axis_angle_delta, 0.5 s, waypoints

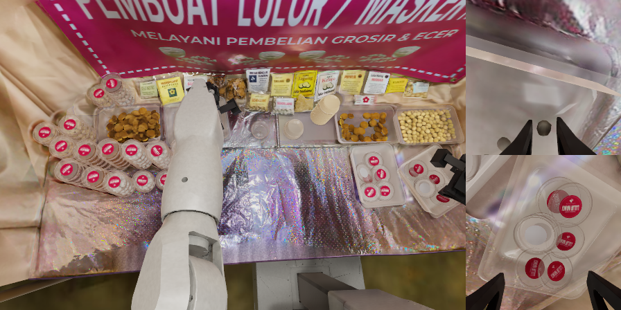R 378 -238 97, 6 -12 -99, 79 -60 12, 74. L 579 440 15, 0 0 -100, -91 -41 0, 22. Base. Camera 272 394 775, 28 -4 -96, -3 -100 3

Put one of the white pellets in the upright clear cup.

right position: 0.0 0.0 0.0; gripper: 7.5
left position: 0.1 0.0 0.0; rotation: 0.60 -0.67 0.44 0.1; gripper: 1.5
base: 0.0 0.0 0.0
